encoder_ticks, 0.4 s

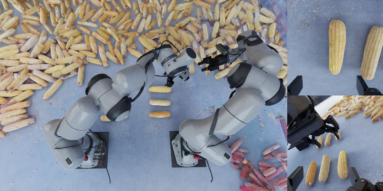R joints -41 46 8 -86 38 74 -115, 503 -452 253, -21 92 -33, 86 2 -50, 78. L joints -52 50 -3 -70 12 107 29, 438 -211 180, -1 26 -97, -100 -3 0, 88. Camera -9 -48 1165, 32 0 -95, -1 -100 0
1579,2574,2135,1068,2477,2892,742,78,1460,2617,2009,1248,2182,3267,2373,88

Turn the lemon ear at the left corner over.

1578,2572,2136,1066,2478,2893,742,78,1460,2614,2007,1242,2183,3271,2373,88
